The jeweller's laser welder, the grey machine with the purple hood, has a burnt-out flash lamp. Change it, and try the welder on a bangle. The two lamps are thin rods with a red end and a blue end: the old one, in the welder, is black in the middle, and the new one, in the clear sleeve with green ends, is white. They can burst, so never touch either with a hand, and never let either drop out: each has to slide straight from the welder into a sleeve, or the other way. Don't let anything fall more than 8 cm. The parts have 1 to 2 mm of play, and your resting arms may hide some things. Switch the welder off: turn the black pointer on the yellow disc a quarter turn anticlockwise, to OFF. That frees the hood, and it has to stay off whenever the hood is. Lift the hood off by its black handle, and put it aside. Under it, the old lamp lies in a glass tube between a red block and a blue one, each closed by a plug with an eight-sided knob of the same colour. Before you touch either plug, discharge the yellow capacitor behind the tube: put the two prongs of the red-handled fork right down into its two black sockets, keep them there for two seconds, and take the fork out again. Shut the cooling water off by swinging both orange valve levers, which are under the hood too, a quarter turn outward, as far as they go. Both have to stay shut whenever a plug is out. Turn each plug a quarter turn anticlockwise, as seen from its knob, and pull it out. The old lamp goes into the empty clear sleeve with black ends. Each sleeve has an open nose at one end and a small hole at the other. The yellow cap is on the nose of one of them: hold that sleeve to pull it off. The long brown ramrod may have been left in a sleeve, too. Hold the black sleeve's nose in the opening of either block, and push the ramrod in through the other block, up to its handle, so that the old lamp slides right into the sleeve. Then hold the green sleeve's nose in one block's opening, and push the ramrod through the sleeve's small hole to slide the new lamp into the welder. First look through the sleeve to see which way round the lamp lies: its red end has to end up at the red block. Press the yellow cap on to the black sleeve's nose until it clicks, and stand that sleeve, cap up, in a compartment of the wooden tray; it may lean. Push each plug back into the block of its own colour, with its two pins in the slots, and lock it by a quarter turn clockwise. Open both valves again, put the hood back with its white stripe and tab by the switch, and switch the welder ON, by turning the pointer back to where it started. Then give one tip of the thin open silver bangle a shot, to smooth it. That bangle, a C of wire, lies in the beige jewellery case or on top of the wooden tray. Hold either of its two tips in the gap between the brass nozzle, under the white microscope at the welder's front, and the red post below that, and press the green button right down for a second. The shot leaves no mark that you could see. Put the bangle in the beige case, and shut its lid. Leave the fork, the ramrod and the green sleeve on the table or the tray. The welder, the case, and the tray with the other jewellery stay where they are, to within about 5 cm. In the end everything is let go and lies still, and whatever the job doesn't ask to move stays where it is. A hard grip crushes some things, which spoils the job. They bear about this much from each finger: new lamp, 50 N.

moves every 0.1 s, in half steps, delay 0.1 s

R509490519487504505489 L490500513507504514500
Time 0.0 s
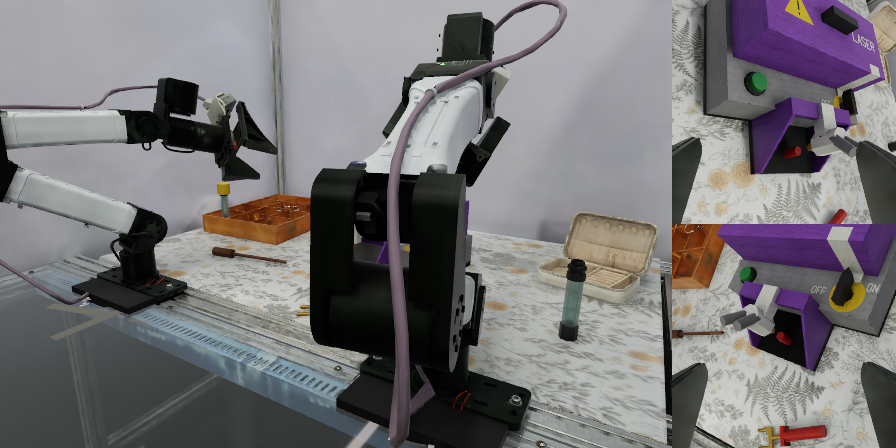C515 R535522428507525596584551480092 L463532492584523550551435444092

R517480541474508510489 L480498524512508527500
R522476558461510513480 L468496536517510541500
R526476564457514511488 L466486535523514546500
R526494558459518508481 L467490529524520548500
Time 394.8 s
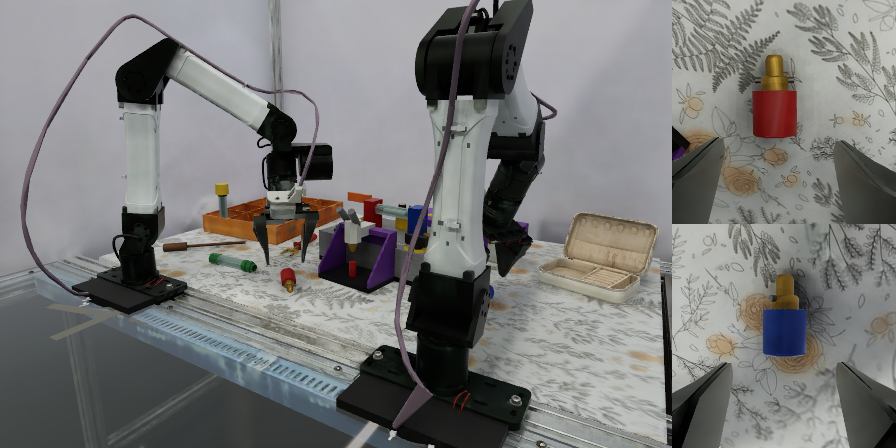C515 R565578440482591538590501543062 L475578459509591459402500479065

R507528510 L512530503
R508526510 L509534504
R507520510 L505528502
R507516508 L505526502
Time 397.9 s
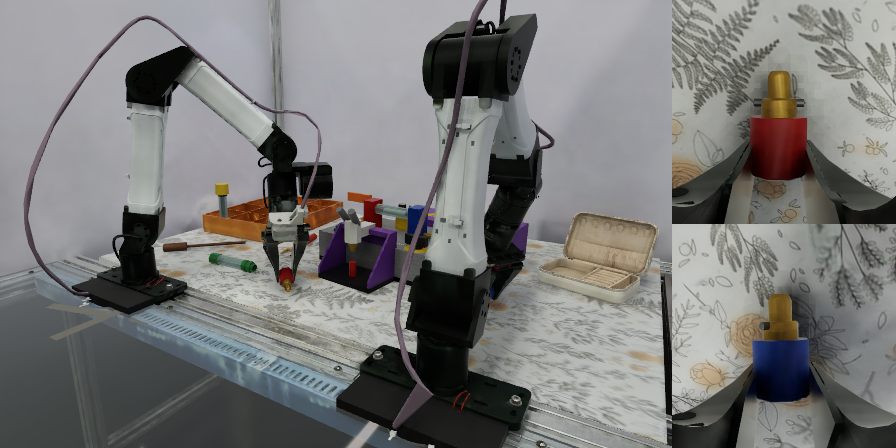C515 R565586441482591537591501541028 L475586459508591459403499477028

R502422521517492492490 L499396537491486485490
R500432520517490492490 L493396550485480484490
R497450516513490495490 L493422539488486488490
R495454520513490495490 L502428545486486487490
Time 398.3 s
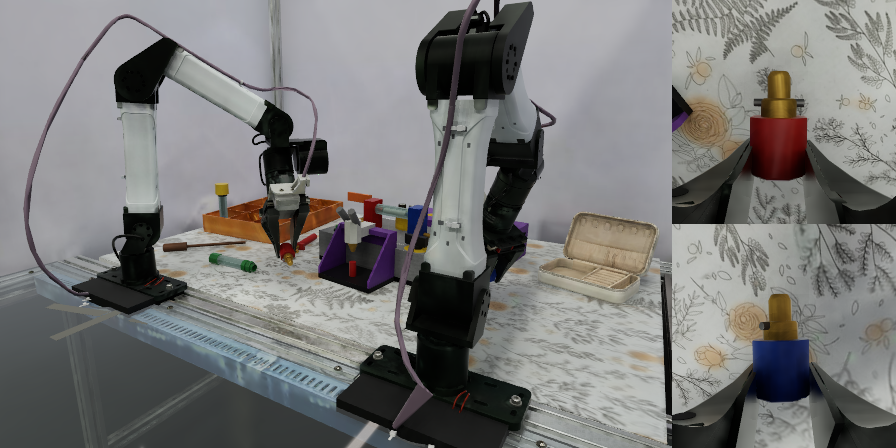C515 R566579442484590541591497542028 L475574466516589457406502467028

R496454523516490494490 L509434548486486487490
R497450527518490495490 L518426563483482484490
R497452525518490495490 L515440553487486485490
R497446531521488492490 L518452552485488489490
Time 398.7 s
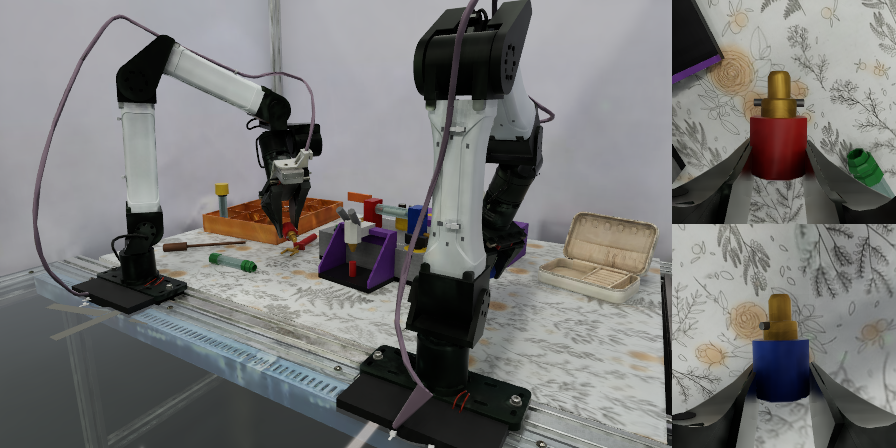C515 R566577442485590542590495543028 L476566475527585455410505456028

R494442537526486492490 L522462549484488491490
R495434544529484489490 L532458565483484490490
R497438540528486491490 L526462558487486490490
R497436549534482489490 L530462555488486488490
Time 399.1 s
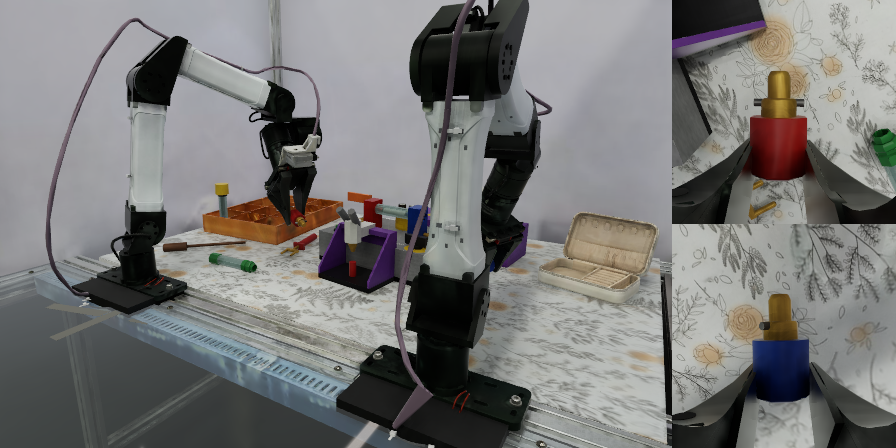C515 R566575443486588545588491546028 L479562485534581453415504447028

R497432556536480488490 L533466552487488490490
R494424561542476484490 L544464564485484489490
R493430554539478487490 L536470556490486489490
R493432554539478487490 L537474554489486491490
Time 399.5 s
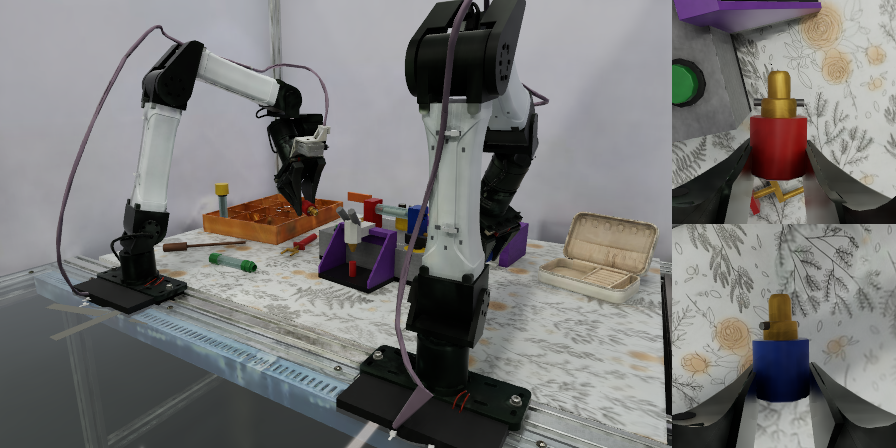C515 R566570447487585552585482550028 L484560494541578452420505440028

R491438553539476487490 L540474551487486490490
R489438554540474485490 L555472567485482489490
R488446547534478487490 L541478554489484491490
R486446546536476488490 L538486552487484494490
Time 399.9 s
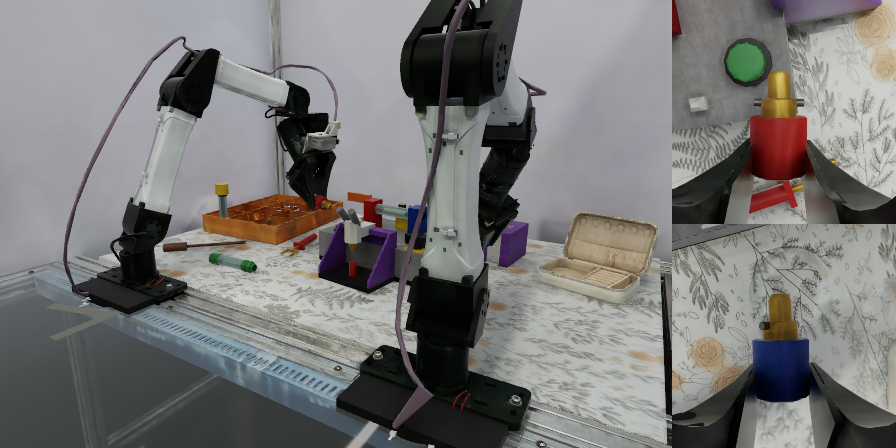C515 R566565452488579560580472553028 L491559504547574452425505435028

R485448548537476486490 L540488551488484497490
R484448550540474485490 L558486566487482494490
R485450544536476488490 L542490552489484495490
R483446552542472484490 L537494539488486497490
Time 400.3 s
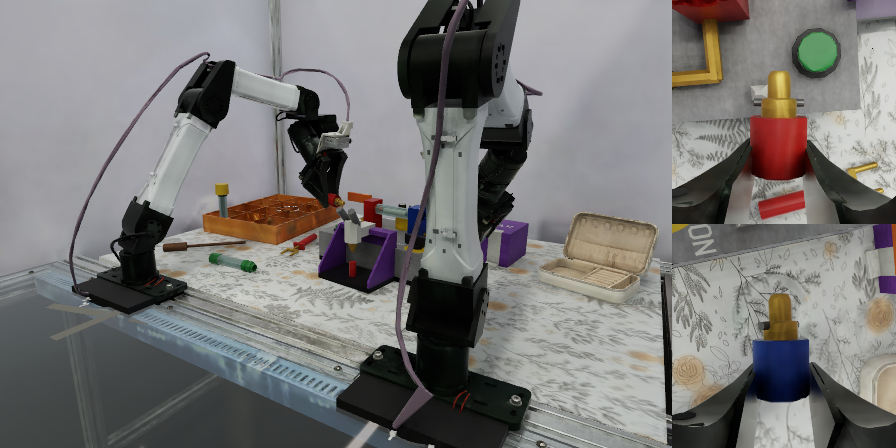C515 R565563456487573567575463555028 L498560513551572453429504429028

R483444558548468480490 L539494526490488498490
R480454563553464476490 L545488512494490495490
R478458569557460471490 L541492497495494496490
R481460566554464474490 L525490487495496496490
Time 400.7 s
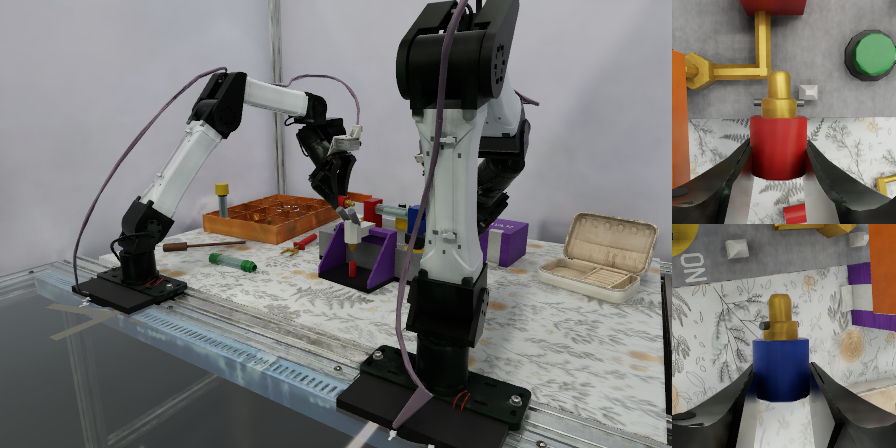C515 R563563460484565574566451557028 L503562518553571454434501425028

R484462561548468476490 L521486488498500495490
R485464557542474480490 L517486492499500493490
R481470551534478483490 L512486497499500493490
R480474544528480486490 L511488496499500493490
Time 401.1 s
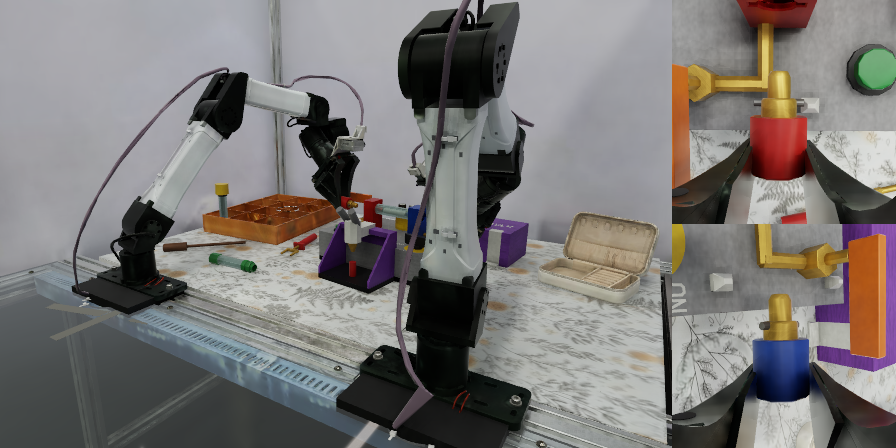C515 R562564466481555581555437555028 L505562517554571454435499424028

R482470536524484491490 L509488495
R483470532521486492490 L509488495
R481474529518488495490 L509486495
R476478529515490496490 L507486494
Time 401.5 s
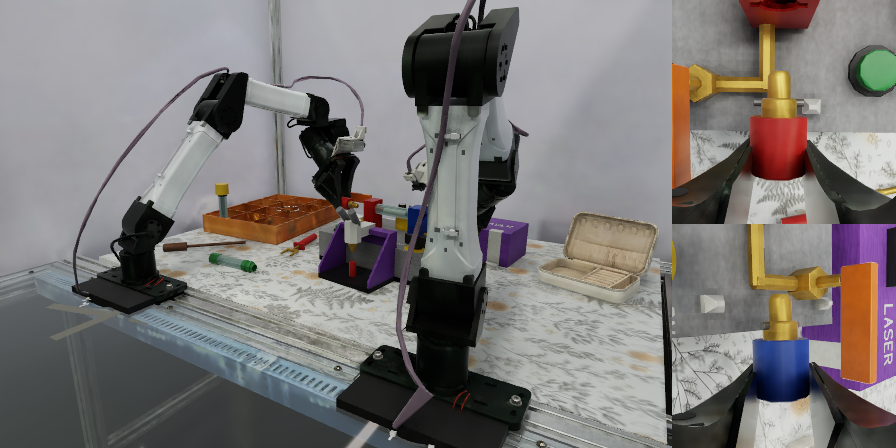C515 R561563469480551583550432554028 L505563517554570454435499424028

R477482527514490498490 L507486494
R483482523512494499490 L507486494
R492480518512496499490 L507484494
R495478515512498499490 L507484494
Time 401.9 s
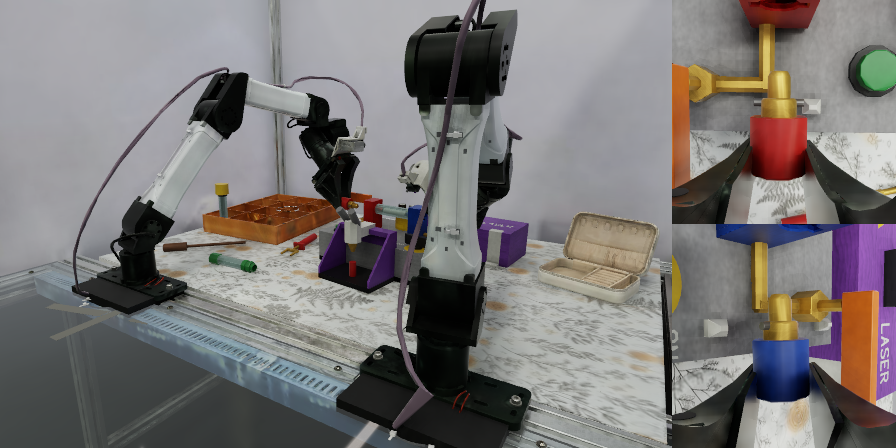C515 R558564471477550584548431554028 L505563517554570454435499424028

R496478514510498498490 L506484496
R497480512509498500490 L506486496
R497480512509498500490 L506486496
R497480512509498500490 L506486496
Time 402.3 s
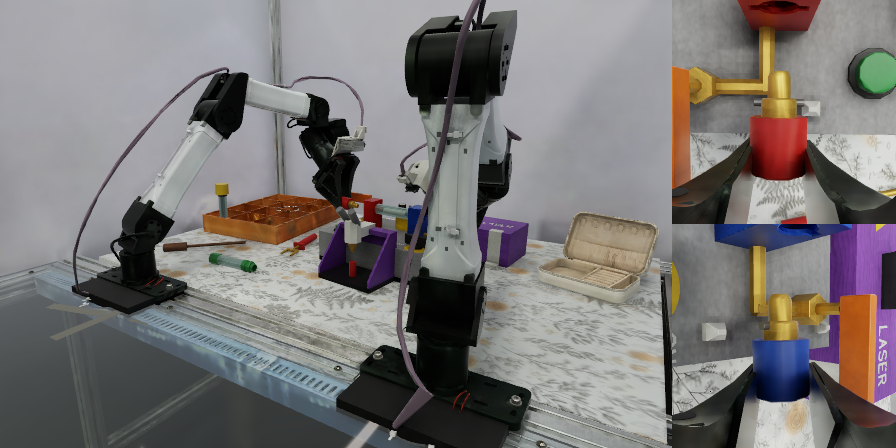C515 R558564471477550584548431554028 L505563516554570453435499424028

R497480512509498500490 L506486496
R497480512509498500490 L506486496
R497480512509498500490 L506486496
R498482510509498500490 L506486496
R497484507506498501490 L505486498
R496488505 L505488498
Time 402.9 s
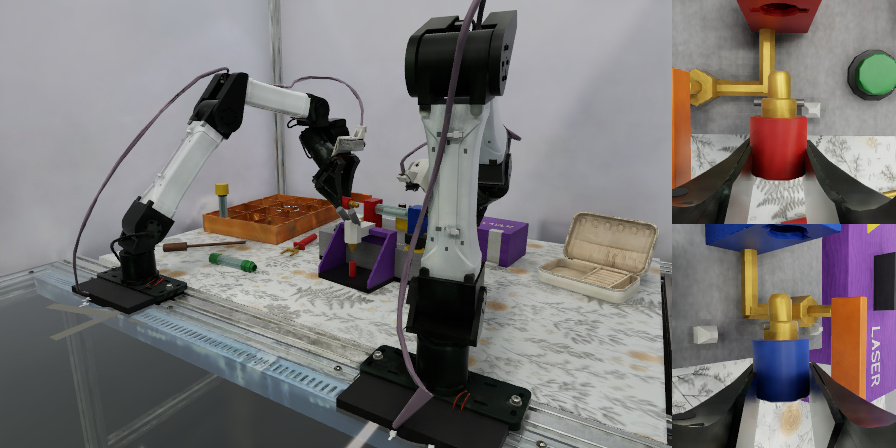C515 R558562472478548585547429552028 L505563516555569453435499424028

R495492502 L503488499
R495492502 L504488500
R495492502 L503490499
R495492502 L502490501
R495492502 L502490501
R495492502 L503490499
R497492503 L503490499
R497492503 L502490501
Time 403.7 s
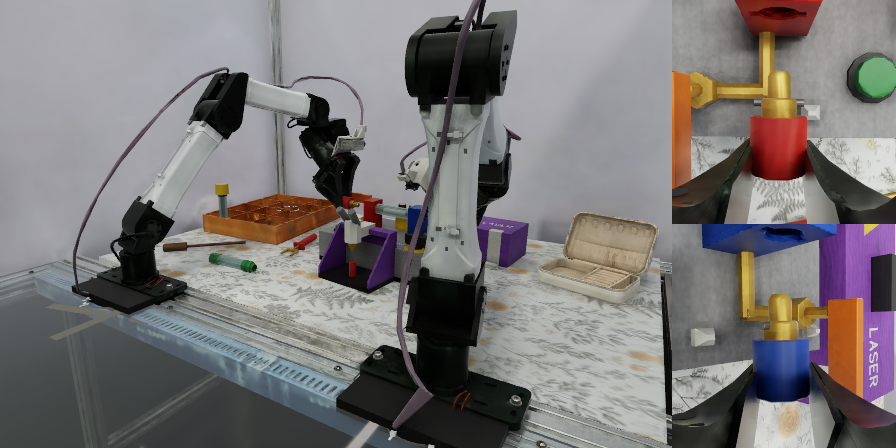C515 R558562472477547585548429552028 L505562516555569453435499424028

R499492502 L503490499
R499492502 L502490501
R499492502 L502490501
R501494503 L502490501
R501494503 L502490501
R501494503 L502490501
R501494503 L502490501
R501494503 L502490501
R499494502 L502490501
R499494502 L502490501
R498496505 L508492497
R493496510503500499490 L512492492
R493496510 L510492493
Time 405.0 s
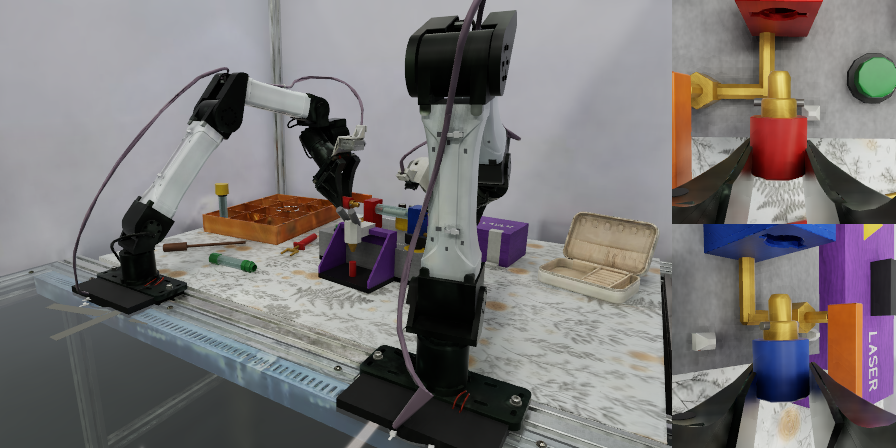C515 R557562473476547585548429552028 L506562516555569453435499424028

R492498512 L513494491503500499490
R495502511502502501490 L510496492
R499504508 L508496493
R500508511 L508498493504498502490
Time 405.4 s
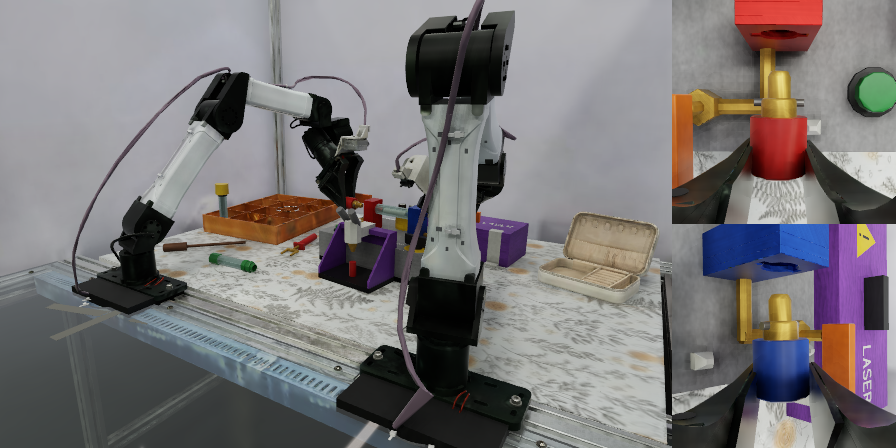C515 R555560474475545586547428551028 L508562514555569452435500424028

R500512511500504500490 L508498493
R500514511 L505498494
R504512506498506499490 L501496498
R508512501498508499490 L497496501
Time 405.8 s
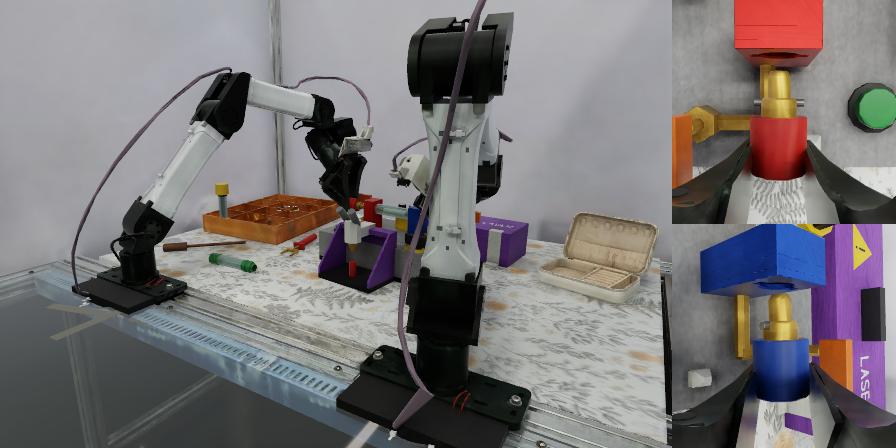C515 R553560476473543586547428551028 L510563513555569452435499424028

R512512499496508498490 L496494505
R512514497496508498490 L495494506
R512516497496508498490 L495494506
R512516497495508498490 L496494505
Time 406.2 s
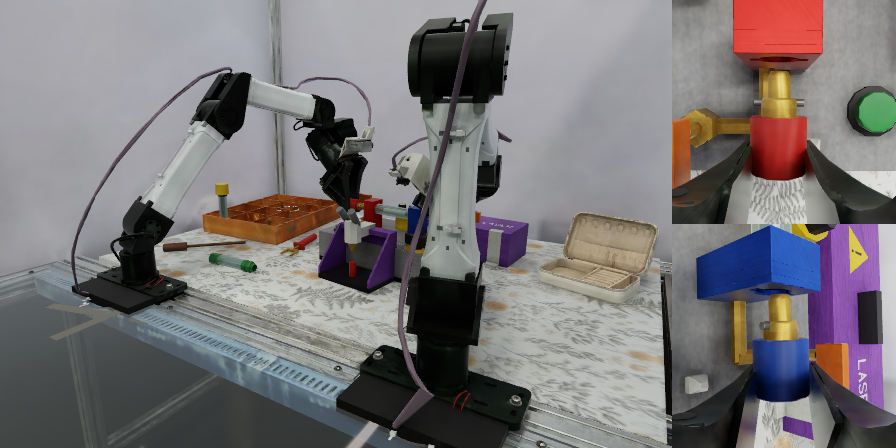C515 R553560476473542587547427550028 L510563512555569452435499424028

R512516497495506498490 L495494506
R511518494495506498490 L493494506
R511518494495506498490 L493494506
R511518494495506498490 L493494506
R511518494495506498490 L495494506
R511518494495506498490 L496494505
R511518494495506498490 L496494505
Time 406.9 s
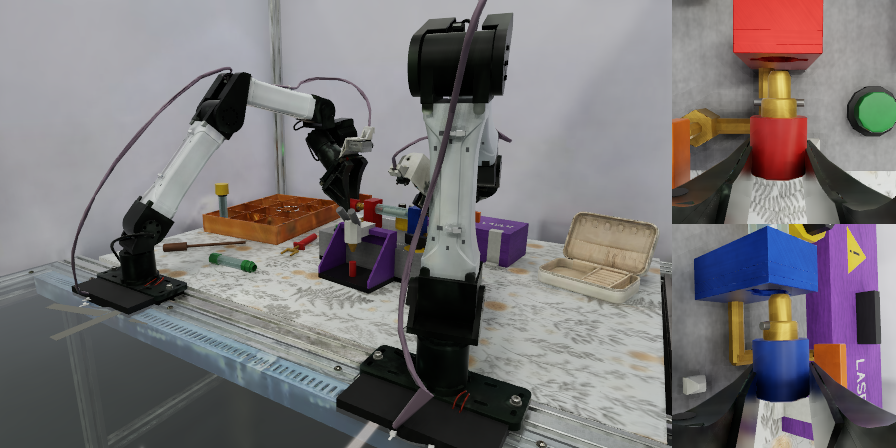C515 R553560477473542587547427550028 L510563512555569452435499424028

R511516496495506498490 L496494505
R508510497 L494494504
R504504500 L494494504
L494494504
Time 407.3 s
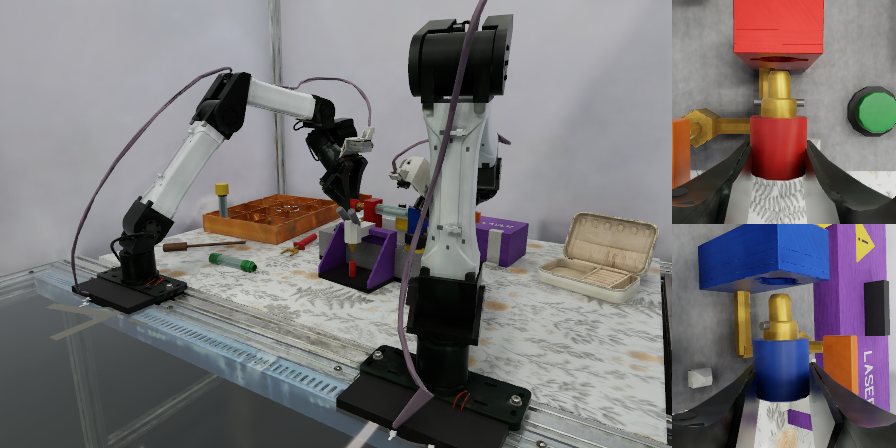C515 R554562476476544587548428550028 L510563512555569452435499424028

L496492505
L495492506
L495494506
L495494506
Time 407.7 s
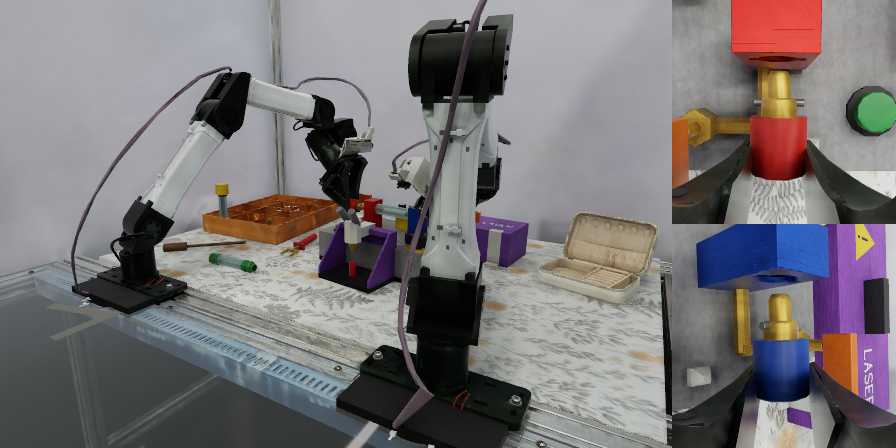C515 R554562476476544587548428550028 L510563512555569452435499424028

L496494505
L496494505
L496494505
L495492506
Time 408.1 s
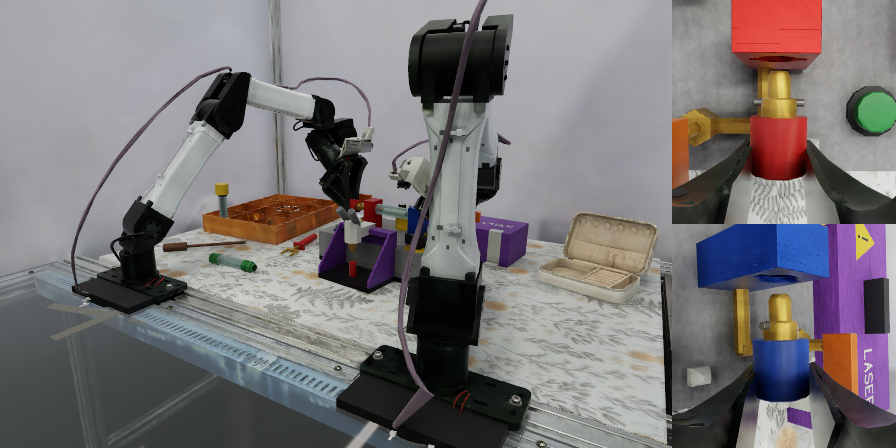C515 R554562476476544587548428550028 L510563512555569452435499424028

L495492506
L495492506
L496492505
L496492505
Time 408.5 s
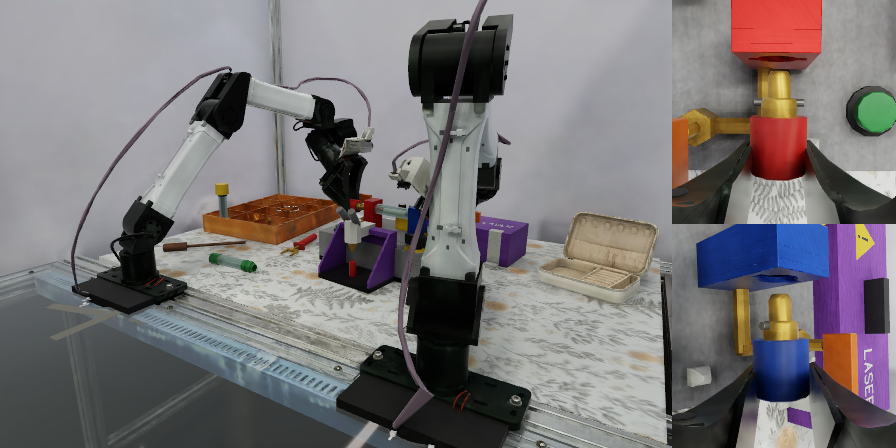C515 R554562476476544587548428550028 L510563512555569452435499424028

L496494505
L496494505
L496498505
L496498505
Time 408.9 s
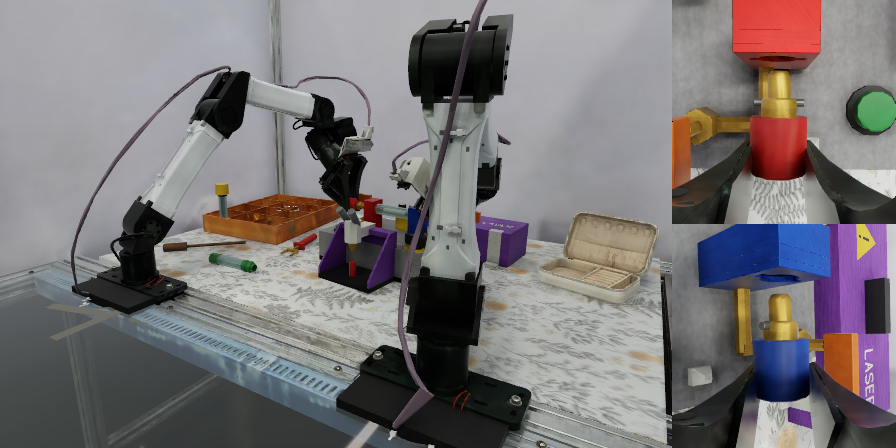C515 R554562476476544586548428550028 L510563512555569453435500424028

L496498505
L496498505
L496498505
R496498505 L502496501
R491496509 L508494497
R490496513 L512494492
R485494518 L517494488
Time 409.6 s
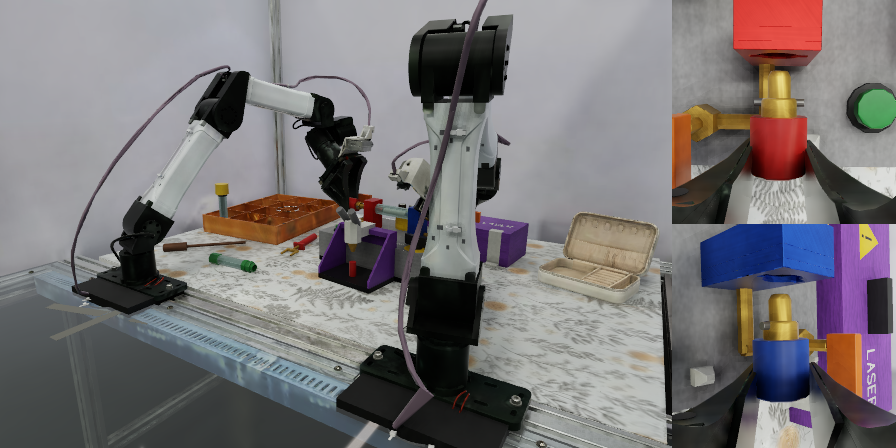C515 R554562476476545586548428551028 L509563512555570453435500424028

R485492518 L521494488
R488486521 L522494490
R489482524506504501490 L521494492
R486480527506502501490 L521494492
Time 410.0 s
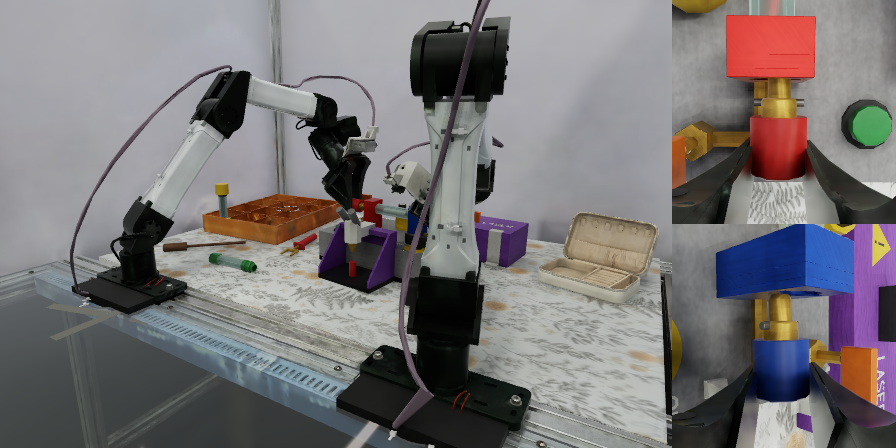C515 R552564477477547585547429552028 L511563510554570453435499424028

R481476529508500501490 L522494490
R474472532510498502490 L524494491
R473468530512496503490 L518494495
R467466533514494504490 L519494491
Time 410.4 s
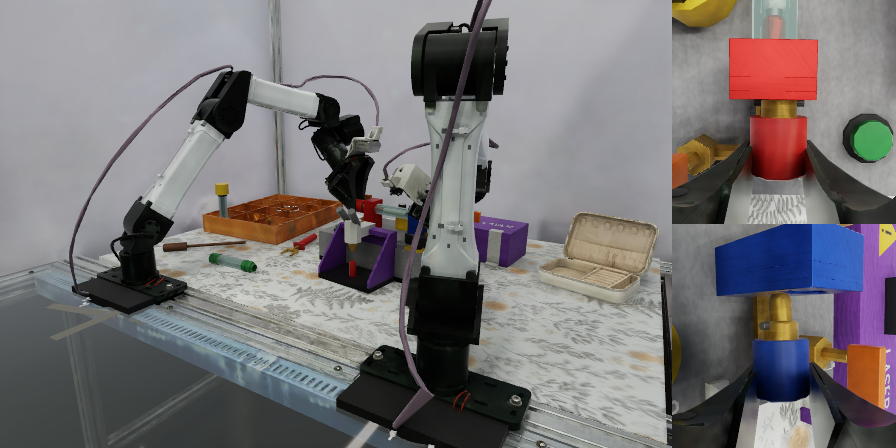C515 R552566477481550585548430552028 L513563509554570454436499424028

R464466536513490506490 L523492488
R464464536515490507490 L523492488
R462462535515488507490 L519492487
R459458532517486506490 L519492487
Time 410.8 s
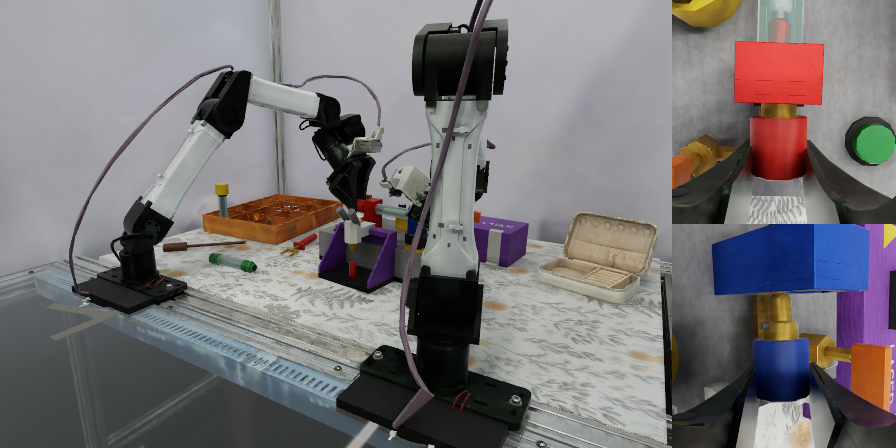C515 R553567478484551584549430552028 L514563509554571455437499423028

R459458532517486506490 L517494488
R459458532517484506490 L517494488
R459458532517484506490 L517494488
R459456532517484506490 L517494488
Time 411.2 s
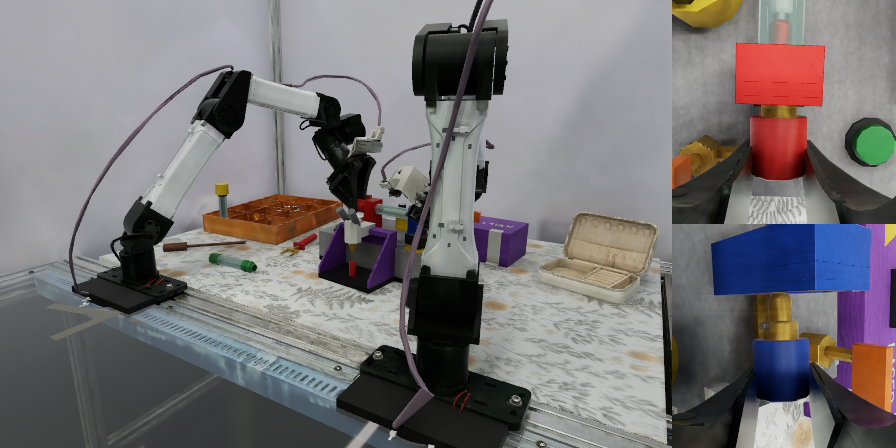C515 R553567478484552584549430552028 L514563509554571455437499422028

R459456532517484506490 L517494488
R459456532517484506490 L517494488
R459458532517484506490 L517494488
R459456532517484506490 L516494490
R460458530517484506490 L506496496
R460458530517484506490 L506494496
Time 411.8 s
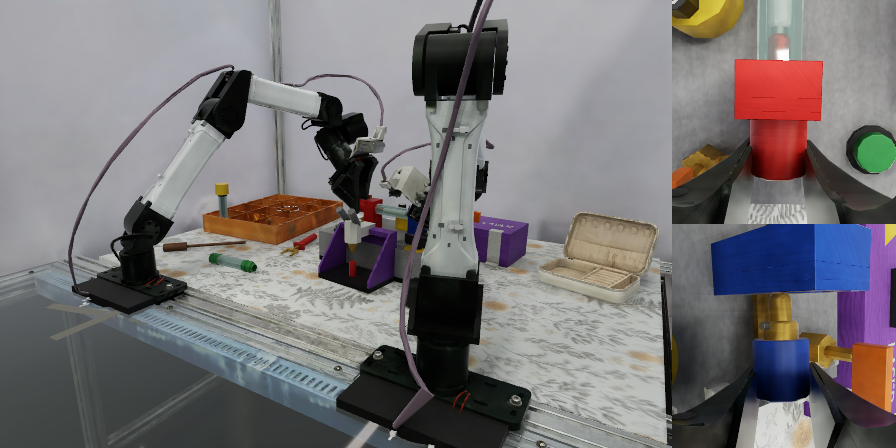C515 R553567478485552584550430552028 L515562508554571456436501423028

R460458530517484506490 L506494496
R460458530517484506490 L506494496
R460458530517484506490 L506494496
R460458530517484506490 L506494496
R460458530517484506490 L506494496
R460458530517484506490 L506496496
R460458530517484506490 L506496496
R460458530517484506490 L506496496
R500500500500500500490 L500500500500500500490
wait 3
L503500499
L503498497496502498490
L506496496
L506496496
L506496496
L506496496495502496490
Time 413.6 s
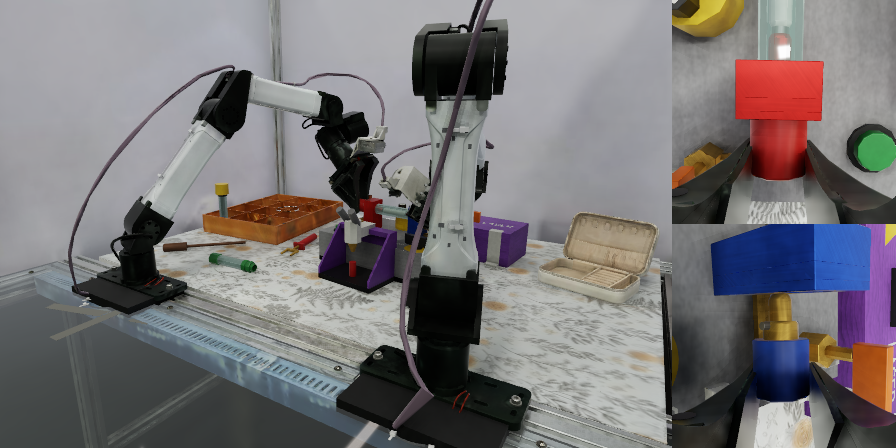C515 R553567478485552584550430552028 L515562508553572456436501423028

L506496496495502496490
L506496496495502496490
L506496496495502496490
L506496496495502496490
L506496496495502496490
L506496496495502496490
L506496496495502496490
L506496496496502494490
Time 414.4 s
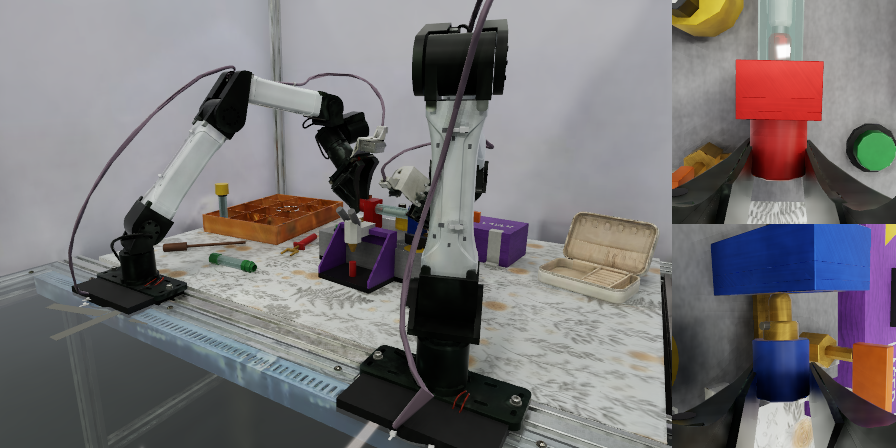C515 R553567478485552584550430552028 L515562508553573456436500423028

L506496496496502494490
L506496496496502494490
L506498496496502494490
R487488509505496502490 L506498496496502494490
R469468525514488504490 L506496496496502494490
R459456532517484506490 L506496496496502494490
R459456532517484506490 L506496496496502494490
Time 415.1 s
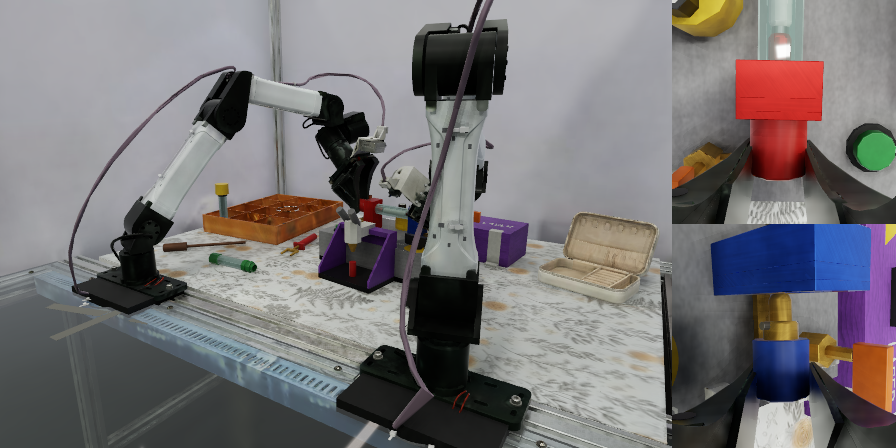C515 R553567478485552584550430552028 L515562508553573456436500423028

R460458530517484506490 L506498496496502494490
R462458531517482506490 L506498496496502494490
R460456530519482506490 L506496496496502494490
R460456530519482506490 L506498496496502494490
R460458530517482506490 L506496496496502494490
R460458530517482506490 L506498496496502494490
R460458530517482506490 L506496496496502494490
R460456530519482506490 L506496496496500494490
R460456530519482506490 L506498496496500494490
R460456530517482506490 L506498496496502494490
R460458530517482506490 L506498496496502494490
R460458530517482506490 L506496496496502494490
R460456530519482506490 L506496496496502494490
R500500500500500500490 L506498496496502494490
L506496496496502494490
L506496496496502494490
L506498496496502494490
L506496496496502494490
R500500500 L506496496496502494490
L506498496496500494490
L506496496496500494490
L506496496496502494490
L506498496496502494490
L506498496496502494490
L506498496496502494490
L506498496496502494490
L506498496496502494490
L506496496496500494490
L506498496496500494490
L506498496495500496490
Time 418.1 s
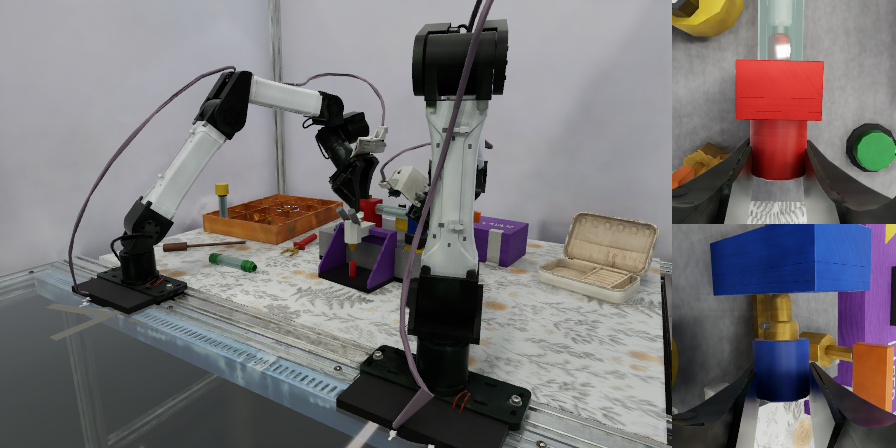C515 R553567478486552584550430552028 L515562508553572456436500423028

L506498496
L506498496
L506498496
L506498496
R504490495504496502490 L506496496
R516470483513486506490 L506498496
R519460478518482508490 L506498496
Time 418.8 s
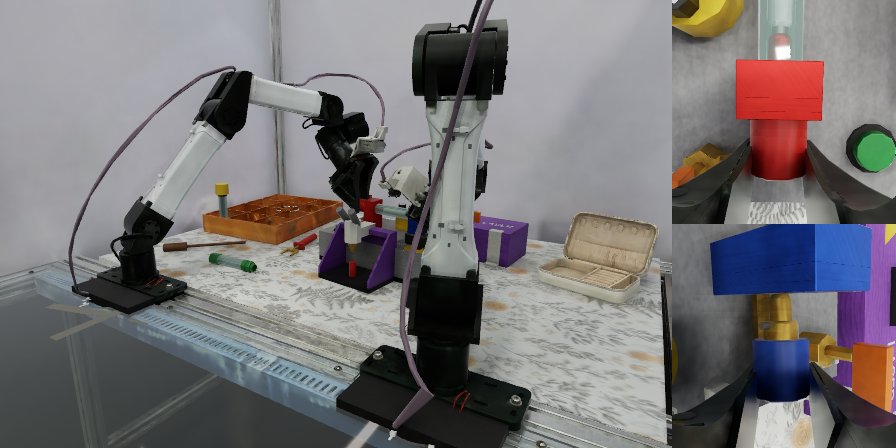C515 R553567478485552584549430552028 L515562508553572456436500423028

R514462478517484506490 L506498496
R513472482511494500490 L506498496
R510486483 L506498496
R515500481499506497490 L506498496
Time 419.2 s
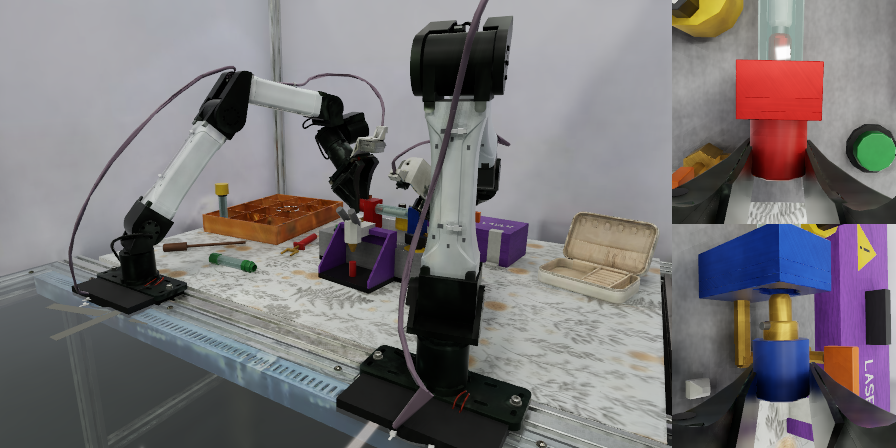C515 R553562477473543586547428551028 L515562508553572456436500423028

R520504480497510497490 L506498496
R524506480495512496490 L505498498
R524506480495512496490 L505498498
R524506480495512496490 L505498498
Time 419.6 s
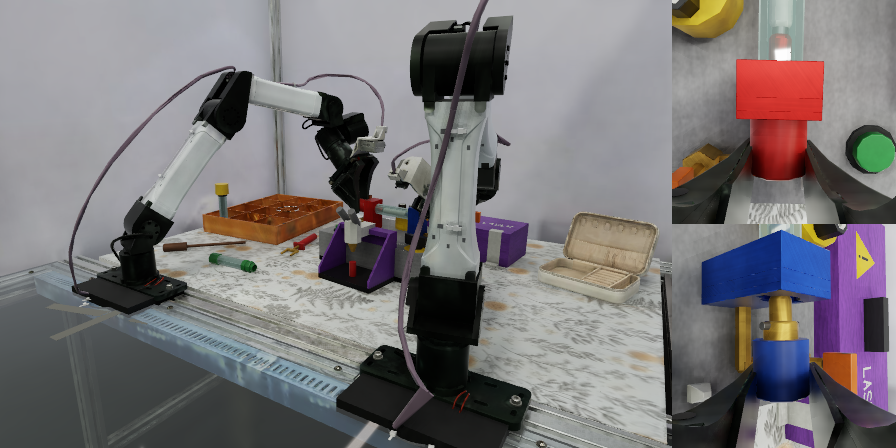C515 R552562478471543586546428551028 L515562508554571455436500423028

R524506480497512497490 L505498498
R524506480496512498490 L505498498
R522506481496512498490 L503498497
R522504486496512498490 L503496497
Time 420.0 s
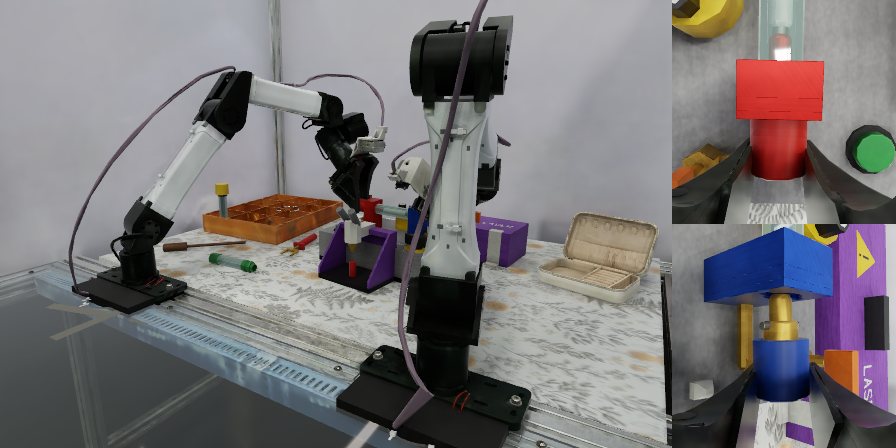C515 R552562477472543586546428551028 L515562508554571455436500423028

R522504486496510498490 L503498497
R522504486496510498490 L503498497
R522504486496510498490 L503498497
R520504485496510498490 L503496497
R520504485496510498490 L503496497
R517506486496510498490 L503496497
R515510487495510498490 L503498497
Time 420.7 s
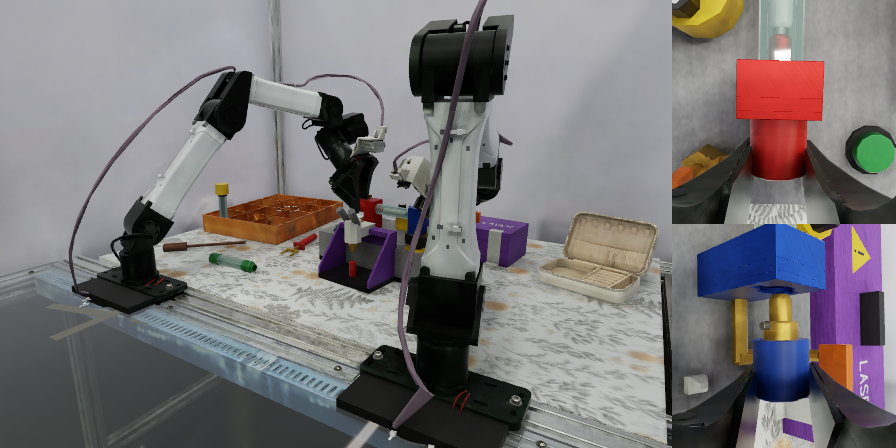C515 R553561477473542586546427550028 L515562508554571455436499423028

R515512487495508498490 L503496497
R514510489495508498490 L503498497
R514510489495508498490 L503496497
R514510489495510498490 L503498497
R514510489495510498490 L503496497
R514510489495510498490 L503496497
R514510489495510498490 L503498497
R514510489494510499490 L505496498
R514510489494508499490 L503496497
R512510492496506500490 L503496497
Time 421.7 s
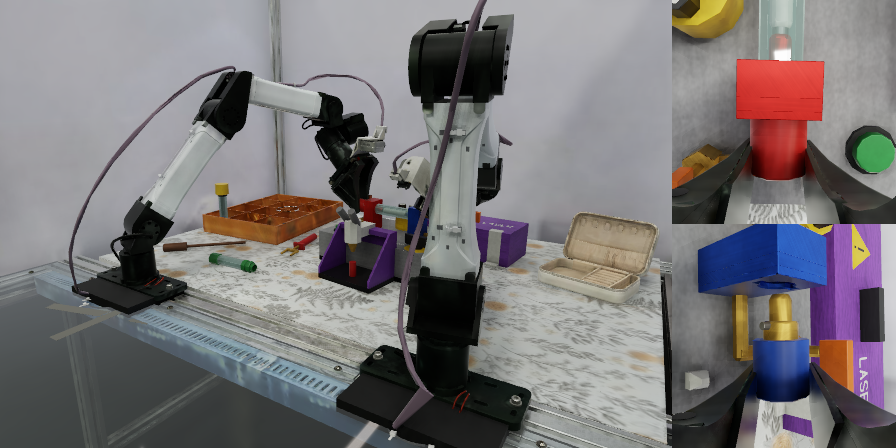C515 R553561476474542587546427550028 L515562508554571455436499423028

R510512492496506500490 L503498497
R510510492496506500490 L503498497
R510510492496506500490 L503496497
R511508494496506500490 L503498497
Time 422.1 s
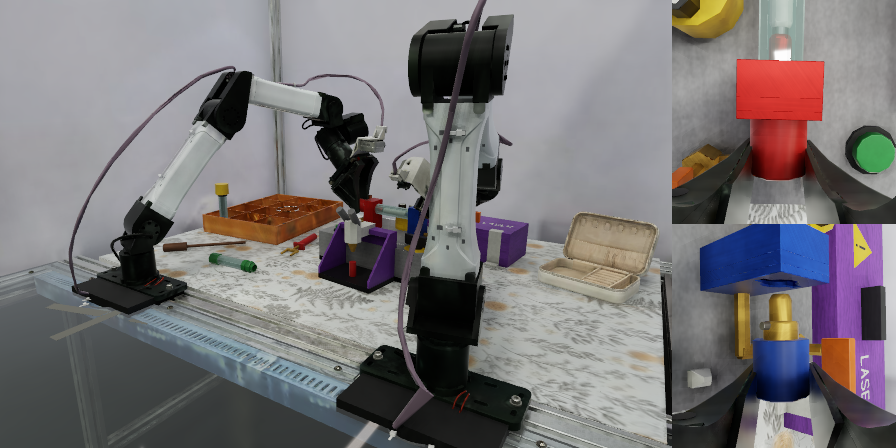C515 R553561476474543587546427550028 L515562508554571455436499423028

R511506494496506500490 L503498497
R511506494496506500490 L503496497
R511508494496506500490 L503496497
R511508494496506500490 L503496497
R511506494496506500490 L503496497
R511506494496506500490 L505496498
R511508494496506500490 L505496498
R511506494496506500490 L503496497
R511506494496506500490 L505496498
R511506494496506500490 L503496497
R511506494496506500490 L505496498
R511506494496506500490 L505496498
R509506495496506500490 L503496497
R508504497 L503496497
R503502499 L503498497
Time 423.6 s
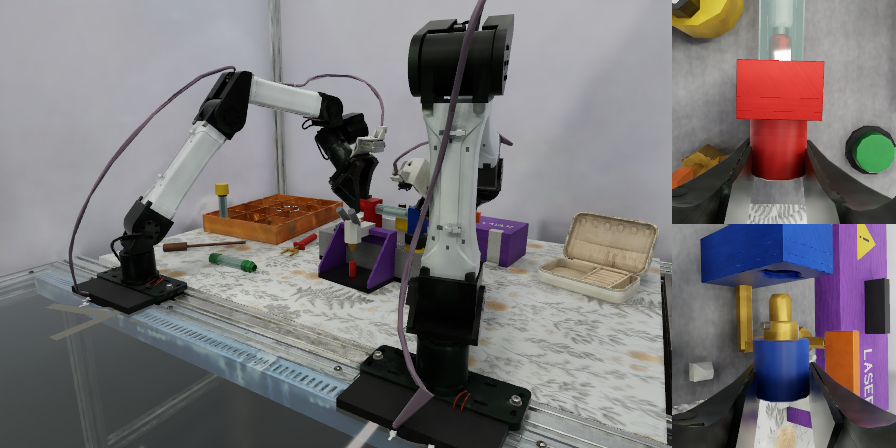C515 R554562475476544586547428550028 L515562508554571455436499423028

L503498497
L505498498
L503496497
L503496497
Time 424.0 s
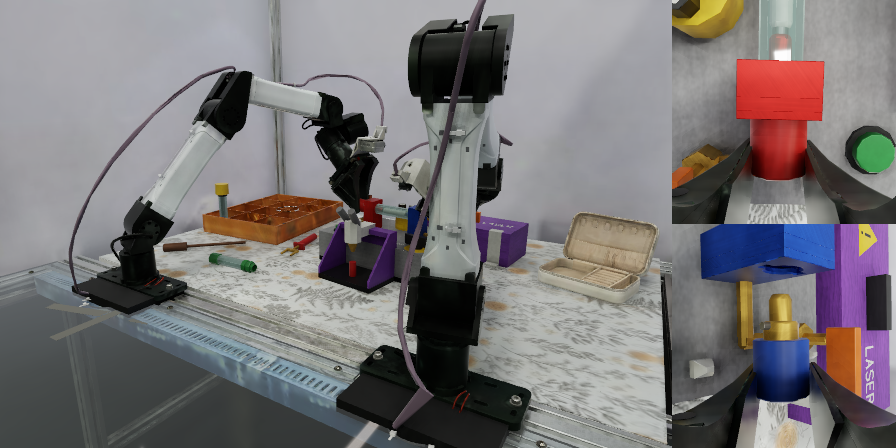C515 R555562475476545586547428550028 L515562508554571455436499423028

R497498503 L503498499
R494496508 L503498499
R491494511 L503496499
R487492514 L503498499
R490492513
R490492513
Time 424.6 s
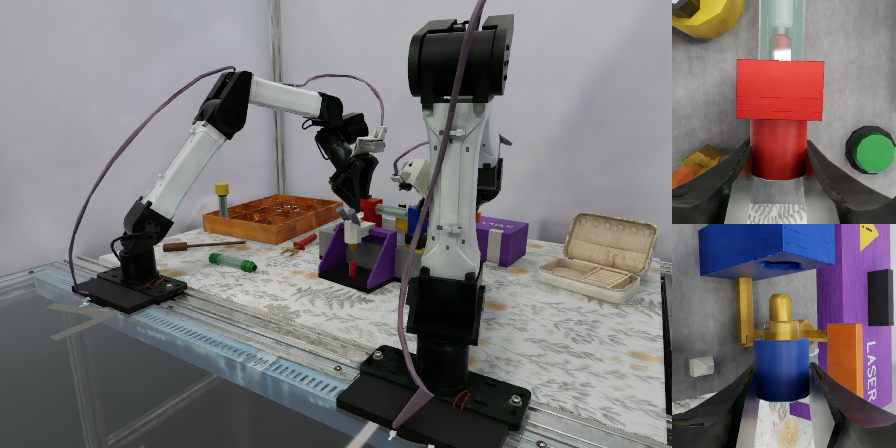C515 R555563475478545586548428550028 L515562508554571455436499423028

R492490514
R494490513
R492490512
R492490512
R492490512
R492490512
R492490512
R494490513
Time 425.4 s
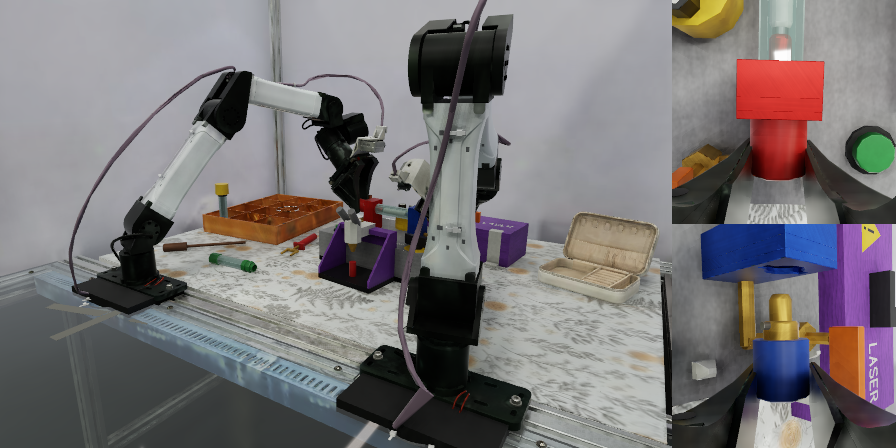C515 R555563475478546586548428550028 L515562508554571455436499423028

R497492512
R499498506
R501504503
R499504502
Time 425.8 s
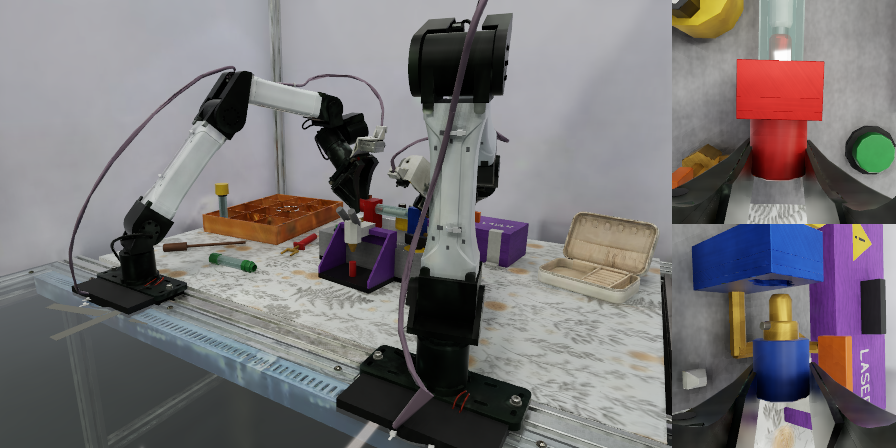C515 R554561477477545587548428550028 L515562508554571455436499423028

R499504502
R499504502
R499504502
R499504502
R501504503
R501504503
R501504503
R501504503
R501504503
R501504503
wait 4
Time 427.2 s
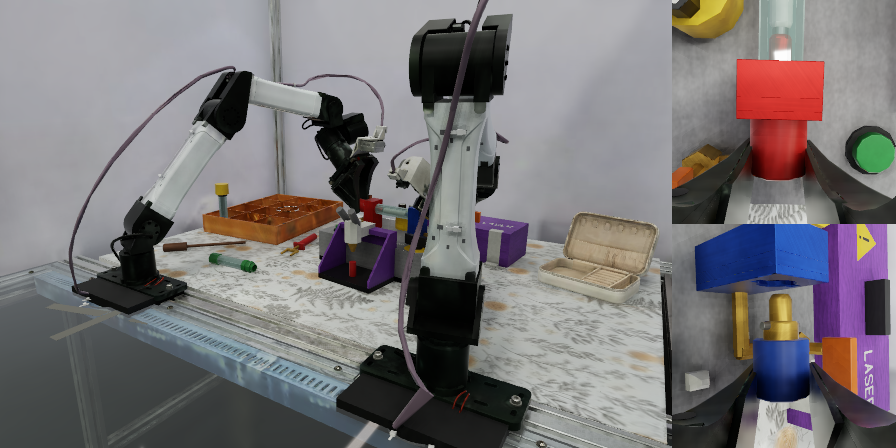C515 R554562477477545586548428550028 L515562508554571455436499423028

hold
R497498503
R492496507501500498490
R487496509
R486496511
R488498512
R492498514501500498490
